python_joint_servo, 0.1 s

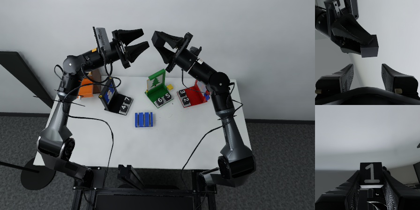R joints 19 84 -102 78 37 41, 351 -50 594, 56 80 21, -16 36 -92, 34. L joints -17 90 -115 -87 50 66, 333 9 616, 35 -91 23, 93 36 0, 49. Camera -98 -50 1001, 47 1 -88, 3 -100 1
right.servo_j([0.324, 1.463, -1.775, 1.364, 0.645, 0.719])
right.gripper.move(0.034)
left.servo_j([-0.294, 1.573, -2.012, -1.511, 0.879, 1.151])
left.gripper.move(0.049)

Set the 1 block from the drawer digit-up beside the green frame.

right.servo_j([0.339, 1.333, -1.458, 1.321, 0.499, 0.454])
right.gripper.move(0.000)
left.servo_j([-0.291, 1.556, -1.993, -1.525, 0.877, 1.165])
left.gripper.move(0.050)
